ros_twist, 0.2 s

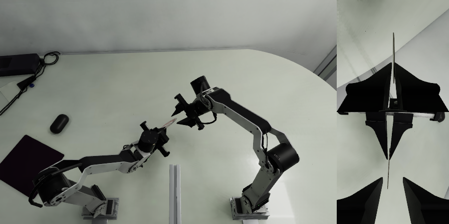R 319 -16 171, 10 64 -77, 57 60 57, 35. L 295 35 124, 79 -42 -45, 61 58 54, 3. Camera -106 8 897, 53 1 -85, -1 -100 -1

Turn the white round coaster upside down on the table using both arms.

right_twist: {linear: {x: 0.009, y: 0.066, z: -0.080}, angular: {x: 0.02, y: 0.01, z: 0.00}}
right_gripper: {position: 0.035}
left_twist: {linear: {x: -0.012, y: 0.021, z: -0.004}, angular: {x: 0.04, y: -0.21, z: -0.03}}
left_gripper: {position: 0.000}
